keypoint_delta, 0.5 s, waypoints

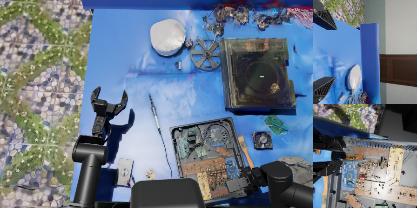R 364 1277 129, 0 100 0, -28 0 96, 26. L -205 1181 527, 15 24 96, 99 2 -16, 108. Camera 1351, -1 94 35, 100 1 0

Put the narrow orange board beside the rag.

R485500498504499496499499504
